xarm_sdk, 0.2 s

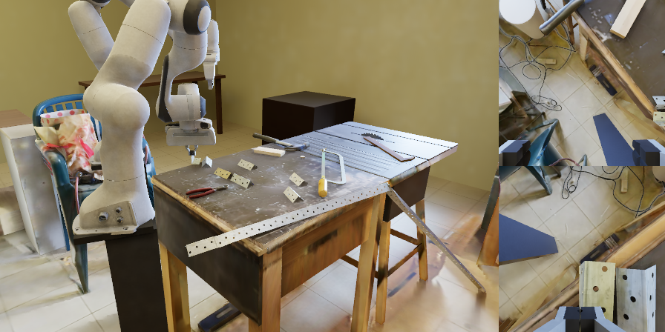R 259 139 49, 0 0 -100, 96 -27 0, 1. L 403 369 291, 0 0 -100, -28 -96 0, 77. Camera 42 -1251 521, 30 88 -36, 95 -32 0
right.set_servo_cartesian([259.3, 138.6, 49.4, -179.9, 0.1, 74.3])
right.set_gripper_position(9)
left.set_servo_cartesian([403.4, 369.4, 290.5, -180.0, 0.0, -16.0])
left.set_gripper_position(834)

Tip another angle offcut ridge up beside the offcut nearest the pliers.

right.set_servo_cartesian([281.1, 108.2, 88.0, -179.7, 0.2, 78.4])
right.set_gripper_position(0)
left.set_servo_cartesian([403.5, 369.2, 290.6, -180.0, 0.1, -16.0])
left.set_gripper_position(849)
